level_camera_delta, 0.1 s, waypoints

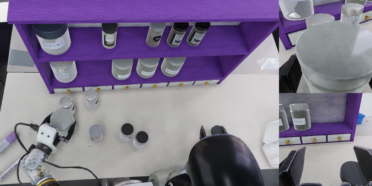R 343 733 207, -3 7 100, 100 0 3, 64. L -146 796 241, 38 20 90, 92 2 -39, 70. Camera 859, 12 91 40, 99 -13 0

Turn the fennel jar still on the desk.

R521540468493513500501 L496506500503491496495
